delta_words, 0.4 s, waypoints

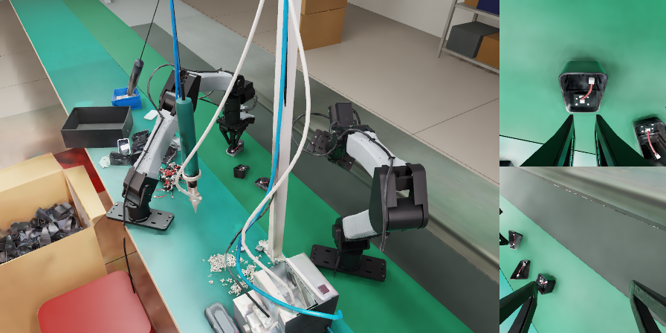R 237 699 971, -5 71 70, 89 35 -30, 90. L -60 830 1225, -1 100 -2, 79 0 -62, 22. Camera 882, 0 61 79, 100 0 0

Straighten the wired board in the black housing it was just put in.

R right 0 tipaway 0 open 1 L right 9 up 82 near 72 tipaway 8 cw 7 tipright 10 open 60
